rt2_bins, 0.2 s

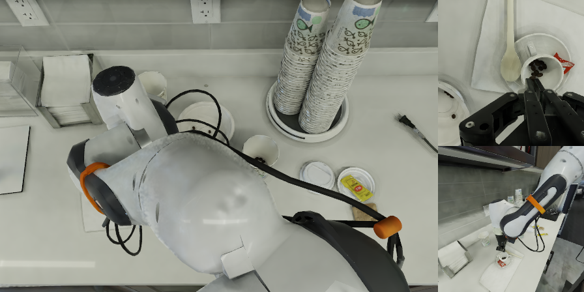R 521 380 86, -2 0 -100, -53 85 1, 7. Camera 204 157 893, 44 7 -89, 14 -99 -1

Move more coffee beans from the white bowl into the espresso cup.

0 118 135 123 128 128 128 255
